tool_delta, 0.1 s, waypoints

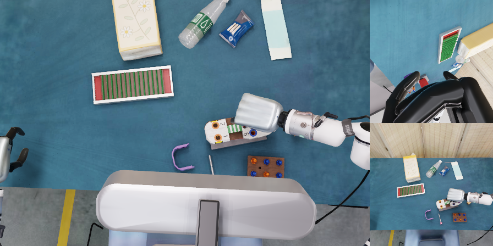R 168 962 179, -10 94 -32, -95 0 32, 14, tips -20 104 107, -41 118 136, -43 79 92, -54 79 74, -68 84 61. L -414 930 127, 62 67 40, -7 -46 88, 35, tips 32 92 120, 54 124 136, 49 78 87, 63 78 74, 72 83 55. Camera 1117, 0 98 19, 100 0 0

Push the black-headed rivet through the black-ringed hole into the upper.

R498503502500501500486t500500500 L500500500500500500504t499501499i500498500r500500500
